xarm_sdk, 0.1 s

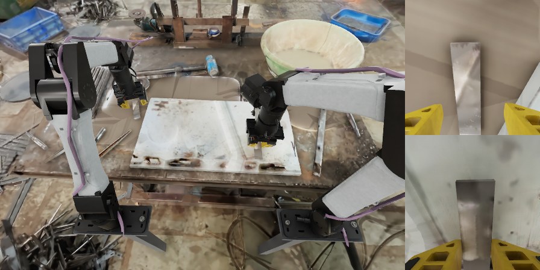R 227 -143 57, 3 2 -100, -4 -100 -2, 24. L 425 312 34, 8 3 -100, 30 -96 0, 51. Camera -124 8 607, 57 4 -82, 3 -100 -3
right.set_servo_cartesian([227.4, -142.8, 57.1, -178.7, -1.4, -2.6])
right.set_gripper_position(215)
left.set_servo_cartesian([425.2, 311.5, 33.9, -179.8, -5.1, 17.2])
left.set_gripper_position(460)

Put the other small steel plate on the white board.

right.set_servo_cartesian([222.0, -146.9, 39.2, -179.9, 0.1, -2.6])
right.set_gripper_position(0)
left.set_servo_cartesian([423.0, 313.4, 18.7, -179.9, -5.2, 17.3])
left.set_gripper_position(450)
